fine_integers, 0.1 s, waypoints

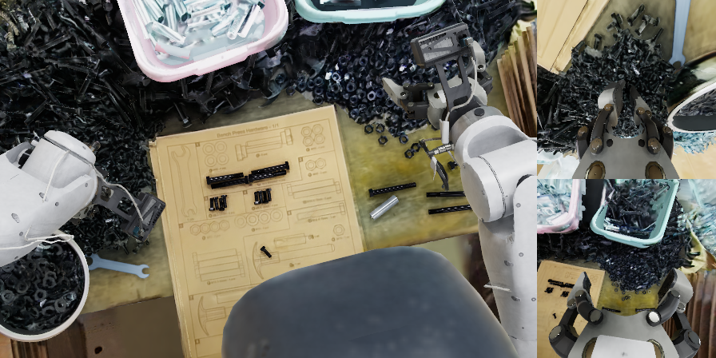R 455 -249 229, 81 11 -58, 14 -99 1, 121. L 393 273 42, -1 0 -100, -76 65 0, 8. Camera 179 34 1242, 16 -3 -99, -21 -98 0
45486,-24932,22950,-27361,-2016,-14096,12060,39312,27285,4190,13098,-28507,-43,762

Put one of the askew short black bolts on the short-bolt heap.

45486,-24932,22950,-27361,-2016,-14096,12060,39497,27681,3901,13041,-28547,29,2172
